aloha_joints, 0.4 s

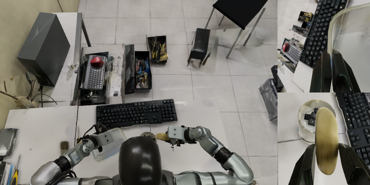R joints -13 -81 6 -35 39 25 50, 207 -121 165, 17 66 -73, 98 -16 8, 31. L joints -23 108 -40 -39 -43 4 -2, 248 146 155, 58 -49 -65, -81 -33 -48, 2. Camera -33 19 1085, 45 -2 -89, -5 -100 0
[-0.398, 1.881, -0.706, -0.684, -0.750, 0.075, -0.040, 0.02, -0.224, -1.407, 0.107, -0.616, 0.684, 0.444, 0.870, 0.38]

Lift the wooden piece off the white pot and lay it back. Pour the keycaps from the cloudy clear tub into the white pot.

[-0.348, 1.851, -0.759, -0.631, -0.875, 0.030, 0.064, 0.00, -0.487, -1.365, 0.300, -0.652, 0.635, 0.615, 0.886, 0.00]
